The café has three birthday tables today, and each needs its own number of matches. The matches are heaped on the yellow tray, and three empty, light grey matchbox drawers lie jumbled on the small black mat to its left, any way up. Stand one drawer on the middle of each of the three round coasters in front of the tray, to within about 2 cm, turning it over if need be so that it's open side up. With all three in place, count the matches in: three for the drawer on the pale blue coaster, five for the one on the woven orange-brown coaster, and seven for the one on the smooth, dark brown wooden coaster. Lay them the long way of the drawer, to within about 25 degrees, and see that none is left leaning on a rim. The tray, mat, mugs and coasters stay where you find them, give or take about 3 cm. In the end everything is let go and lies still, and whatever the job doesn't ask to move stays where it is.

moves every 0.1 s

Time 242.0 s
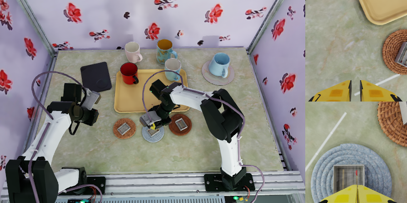C559 R497734351461587469438499578000 L433714358517591538593498463009

R499493504
R499496503
R499497503
R499498503
R499498503
R499498502
R499498502
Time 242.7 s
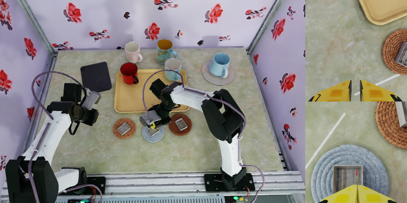C559 R496733351460586470438498578000 L433714358517591538593498463009

R499498502
hold
hold
hold
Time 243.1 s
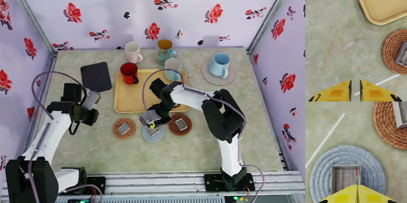C559 R496732351459586471438497578000 L433714358517591539593498463009

hold
R502502496
R503503493499500499500
R503506493498500498500
R505510493497500498500
R507513495497500497500
R510515496496501497500
R509515495496501497500
R508515494496500497500
R508515494496500497500
R508515494496500497500
R508515494496500497514
R508514494497500497509
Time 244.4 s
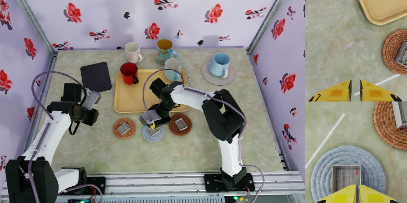C559 R496732351459586470438498578007 L433714358517591539593498463009

R506505496499500499506
R503494500502500501500
R497486510504504500500
R493481517506508499500
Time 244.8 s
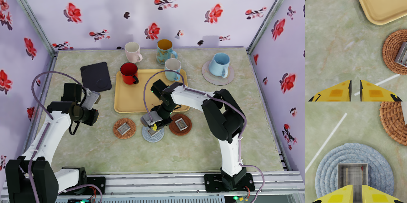C559 R497734350460586469438500578009 L433714358517591539593498463009

R489481528506514495500
R487483538507519491500
R487488543506522487500
R491500541503524484500
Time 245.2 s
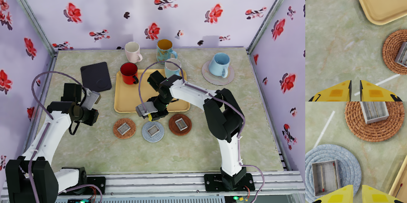C559 R492727361459589480450497587009 L433714358517591539593498463009

R495509538500526481500
R497510536500526480500
R499506526501520485500
R499504523501518486500
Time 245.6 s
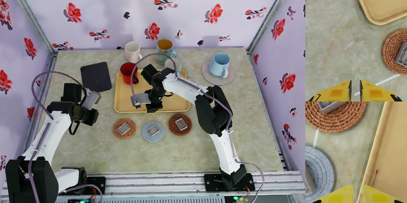C559 R490728370467593486467502595009 L433714358517591539593498463009

R499504520501517486500
R496504523502516487500
R498506515502513489500
R501510509500510490500
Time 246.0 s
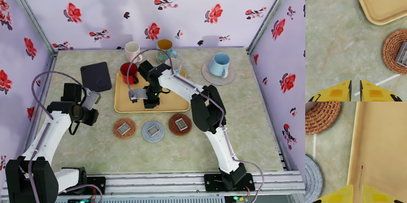C559 R489728376473596490480505598009 L433714358517591539593498463009

R501512507500508491500
R499513508501507491500
R499513508501506492500
R499512508501506492500
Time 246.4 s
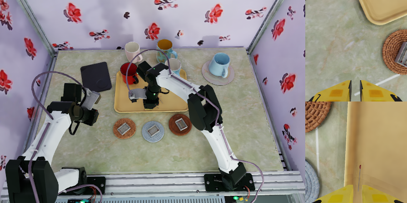C559 R489731377478597488486509599009 L433714358517591539593498463009

R498511508502505493500
R498511507502505493500
R499509506502504494500
R499507505502503495500
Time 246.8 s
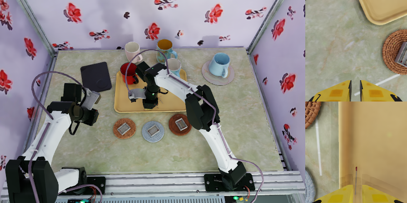C559 R489733378481597487489511599009 L433714358517591539593498463009

R498505504503502495500
R498504504503502496500
R498504505503502496500
R498504505503502496500
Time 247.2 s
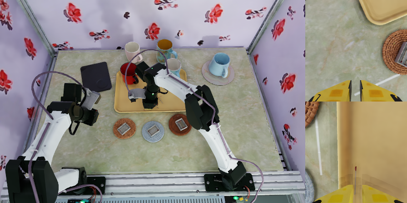C559 R489734378482598488490510599009 L433714358517591539593498463009

R498504504503502497500
R499503502502501497500
hold
hold
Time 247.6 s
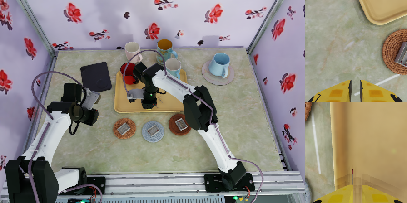C559 R488735379485598490492509599009 L433714358517591539593498463009

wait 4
R501502498
R502504496498501499500
R503505496
R503508495
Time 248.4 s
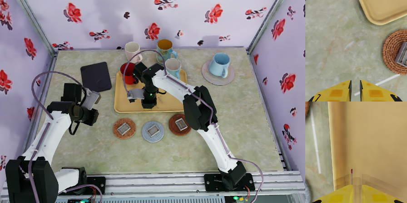C559 R488735379485598490492509599009 L433714358517591539593498463009

R504510494497501498500
R504512493497501498500
R504512493497500498500
R504511494497500498500
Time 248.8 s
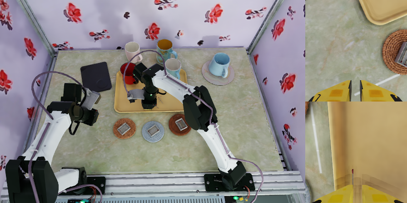C559 R489735379486598490493509599009 L433714358517591539593498463009

R503510494497500498500
R503509495
R503507495
R503505495
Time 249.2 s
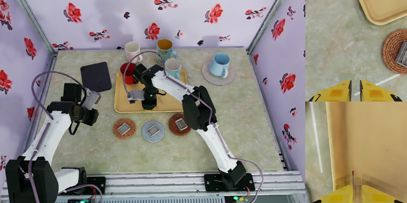C559 R489737378486598489493510599009 L433714358517591539593498463009

R502504496
R502504496
R502503496
R502503497
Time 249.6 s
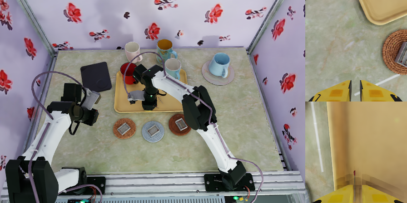C559 R489737378487598488493511599009 L433714358517591539593498463009

R501502498
hold
hold
R500504499
R501509498498500499500
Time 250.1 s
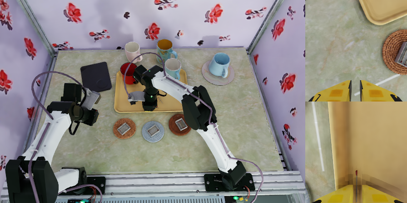C559 R490738377488598487493512599009 L433714358517591539593498463009

R500508498
R500508498
R500508498
R501508498
R500508498
R500508498
R500507498499500499491
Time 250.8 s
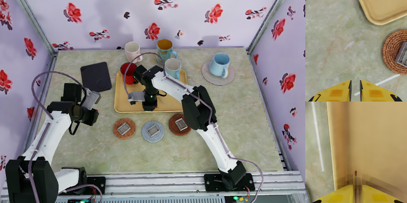C559 R490738377488598487493512599005 L433714358517591539593498463009

R501507498499500500491
R500503499
R500502499
R499497500501500501500
R499491501502500502500
R497483502503500503500
R496474503505500505500
R499469496504500504500
R503464487503500504500
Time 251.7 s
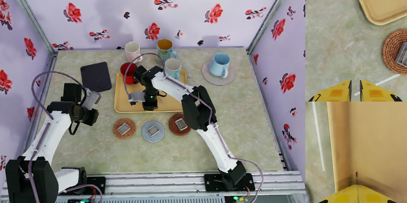C559 R490739377488598487494513599000 L433714358517591539593498463009

R502465489504500504500
R500465492504500504500
R496468497504499504500
R495470499504500504500
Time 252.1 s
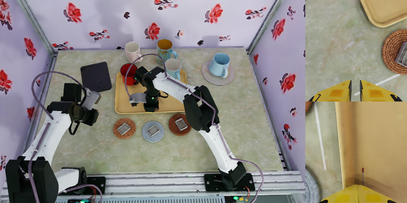C559 R491737375489598486494513599000 L433714358517591539593498463009

R496470499504500504500
R496470499504499505500
R496471499504499504500
R496474501504500505500
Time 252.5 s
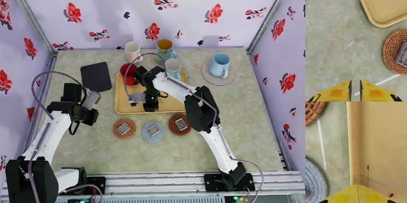C559 R491735373489598487494513599000 L433714358517591539593498463009

R497481504504500504500
R499491505502501503500
R500500504
R501503503
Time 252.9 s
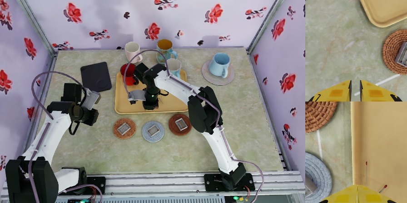C559 R490729373485598489493510599000 L433714358517591539593498463009

R500504503
R500503502
R500503503
R500503503
R500503503
R500503503
R499503503
R500503502
R500503501
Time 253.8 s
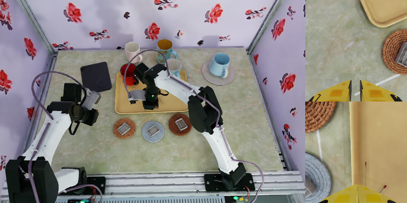C559 R490729374485598490493509599000 L433714358517591539593498463009

R500503501
R500502500
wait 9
R501504499503499498524
R501507499506499496524
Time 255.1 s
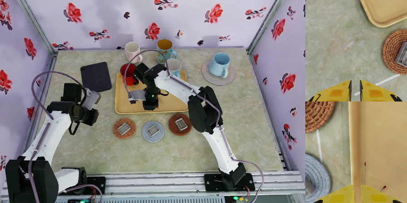C559 R490729374484598490493509599007 L433714358517591539593498463009

R503510498509499494516
R504507500513500493500
R501502501512499494500
R498494504511499497500
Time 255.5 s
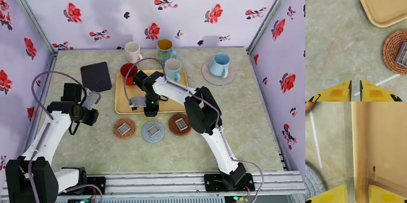C559 R492738372492599492494507600023 L433714358517591539593498463009

R497489506509499499500
R500492503507500498500
R500493502505499498500
R501495500504499498500
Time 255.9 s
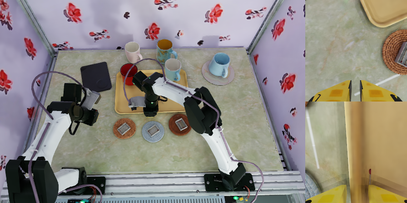C559 R492739373493600495494504600023 L433714358517591539593498463009

R500496500504499498500
R500496500504499498500
R500495500504499498500
R501495500504499498500
R501495500504499498500
R501495499503499498500
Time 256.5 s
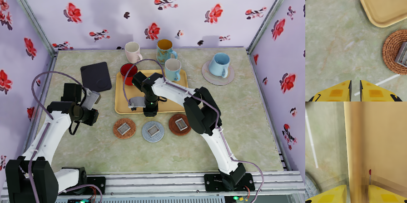C559 R492739373494600497494503600023 L433714358517591539593498463009

R501495499
R500495500
R500495500
R500495500
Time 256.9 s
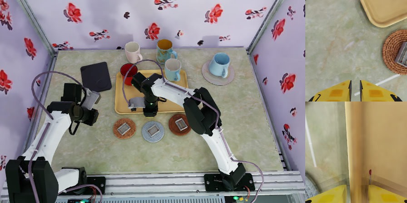C559 R492739373495600498493501600023 L433714358517591539593498463009

R500495500
R500495500
R500495500
R500496500
R501497500
R501498499
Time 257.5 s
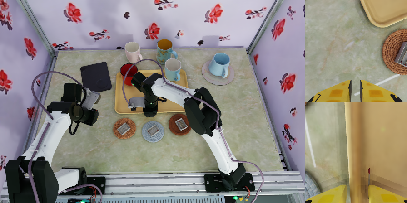C559 R492738373494600499493501600023 L433714358517591539593498463009

hold
hold
hold
hold
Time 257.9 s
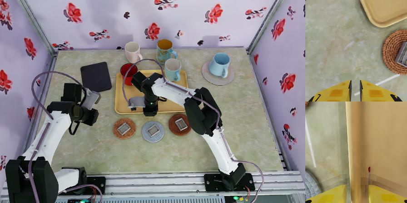C559 R492738372495600499493501600023 L433714358517591539593498463009

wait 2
R500503499
R501505499499500499500
R501508498
R501510498498500498500
R501510498
R500509499
R500509499
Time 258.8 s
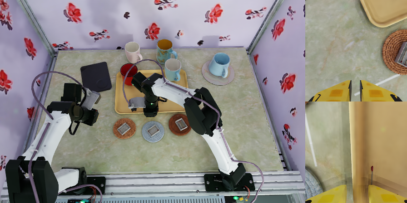C559 R492738372495600498493502600023 L433714358517591539593498463009

R500509500
R500509500499500499509
R500509500499500499509
R500509500499500499505
R500508500
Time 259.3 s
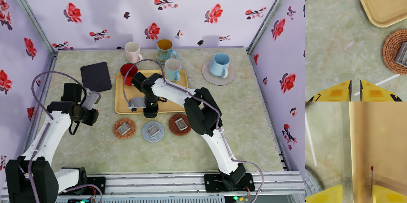C559 R492738372495600498493502600031 L433714358517591539593498463009

R500508500
R500508500
R500507500499500499508
R499505500500500500508
R499504501500500500505
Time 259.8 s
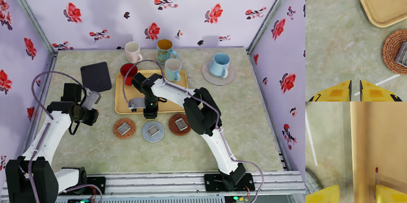C559 R492739372496600497493502600039 L433714358517591539593498463009

R499504501
R499504501
R499504501
R499504501500500500509
R499504501500500500509
R500504501
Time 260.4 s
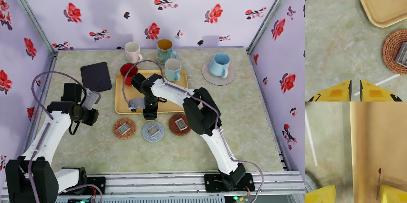C559 R492739372496600497493502600047 L433714358517591539593498463009

R500502501
R501502500
R501502500
R501502500500500500508
R501502500499500500508
R502502500500500500505
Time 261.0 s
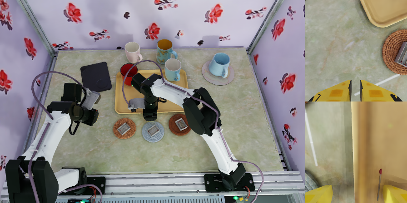C559 R492739372496600497493503600054 L433714358517591539593498463009

R502502500
R502502500
R502502500
R502503500
R502502500
R500496501
R499490502502500502500
R498482505504500503500
R498474508505500505500
R497475513506500505480
R497475517506500506480
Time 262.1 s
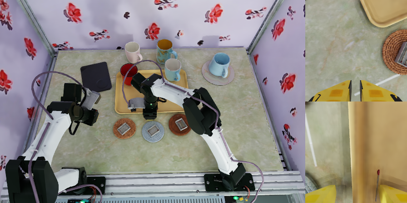C559 R492739372495600498493501600041 L433714358517591539593498463009

R497476520506500505489
R497476517505500505500
R496477517506499505480
R496480515505498504480
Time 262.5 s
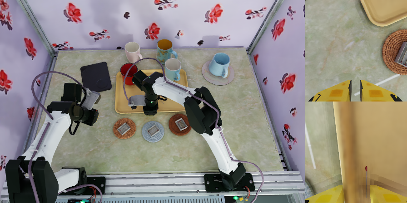C559 R492738375494600499495500600027 L433714358517591539593498463009

R496481517505498504489
R496481521506498504500
R497482523506499504500
R499481521506499504500
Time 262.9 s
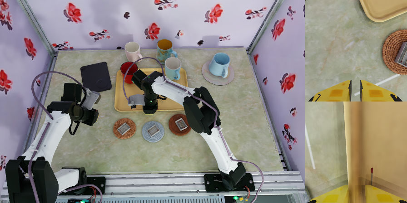C559 R491739376493600499494501600016 L433714358517591539593498463009

R499481519506499504500
R499480517506499503500
R499480517506499503500
R499480517506499503500
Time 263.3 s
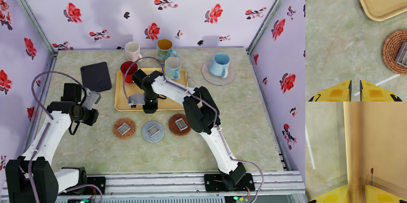C559 R491739377493600499494501600016 L433714358517591539593498463009

R499480516506499504500
R499480514506499503500
R498483510505499503500
R496484507504499503500
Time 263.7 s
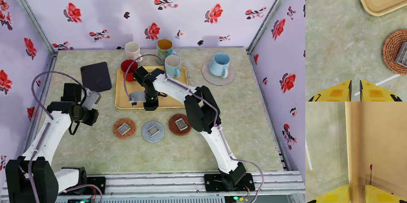C559 R492737380491600501493498600016 L433714358517591539593498463009

R497487504503500502500
R497488502503500502500
R498490501
R498490501
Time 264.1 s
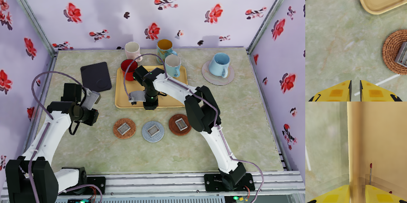C559 R491737380491600502493497600016 L433714358517591539593498463009

R498491501
R499493500
R499497498
R501504495
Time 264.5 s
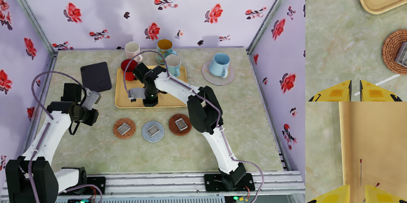C559 R491732382488599507493492599016 L433714358517591539593498463009

R502509493496500498500
R502510493496500498500
R502509494496500498500
R502509494496500498500
R501509495497500499500
R500509499493500498493
R499509502490500498493
R498509507486500498500
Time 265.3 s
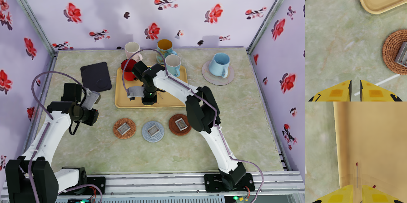C559 R489731385488599505494494600009 L433714358517591539593498463009

R503511505484500497500
R507512498485499496500
R510515489485499495500
R509516484486498495500
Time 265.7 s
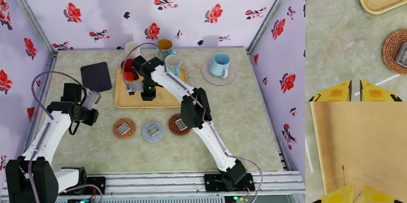C559 R488732389489599498495501600009 L433714358517591539593498463009

R506514486489498496500
R507516487491498497500
R507517488492499497500
R506517490493499497500
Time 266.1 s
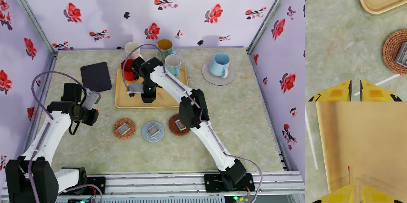C559 R489734387491599493494506600009 L433714358517591539593498463009

R504514492494499498500
R504514492494499498500
R504513492494499498500
R504513493494499498500
R504513493494499498500
R503510494495499499500
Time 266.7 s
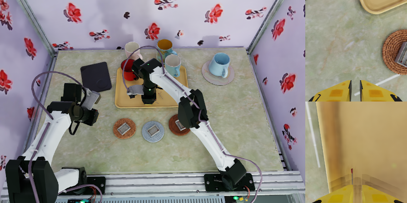C559 R489736386493599490494509599009 L433714358517591539593498463009

R502505496
hold
hold
hold
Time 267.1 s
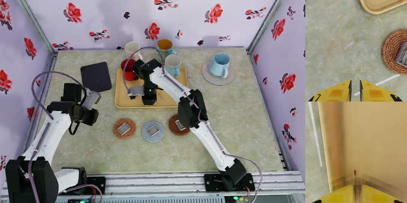C559 R490738385493599487493512599009 L433714358517591539593498463009

hold
R501501500
R501504499
R501507498499500499500
R499506500
R499506500
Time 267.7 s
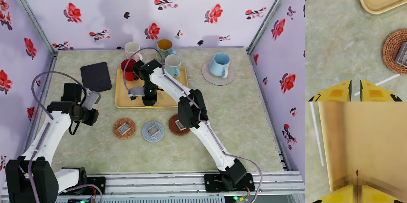C559 R491739385494599486494514599009 L433714358517591539593498463009

R499506500
R499506500
R499506500
R499506500
R499506500
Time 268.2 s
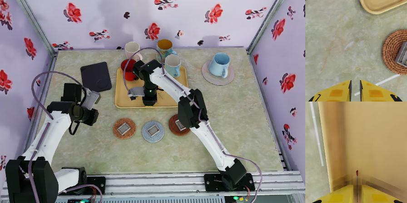C559 R491739385494599486494514599009 L433714358517591539593498463009

R499506500500500499491
R499505500500500499491
R499504500
R499504500
R499500501501500500500
R498497501
R498497500
R497497499
R498497498
R498498497
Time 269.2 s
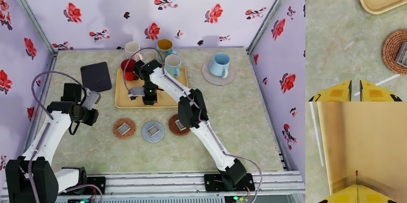C559 R491739385494599486494513599000 L433714358517591539593498463009

R499498496
R499498494
R499497492
R499498490
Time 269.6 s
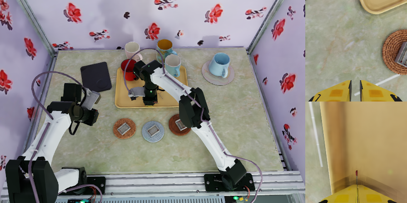C559 R491739384493599487494513599000 L433714358517591539593498463009

R499498489
R498498488
R497497486
R498498484
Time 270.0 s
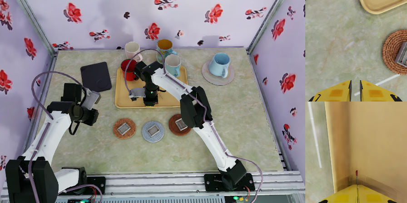C559 R491739384492599488493511599000 L433714358517591539593498463009

R498498481
R498498479498500498500
R498498478497500497500
R498498477497500497500
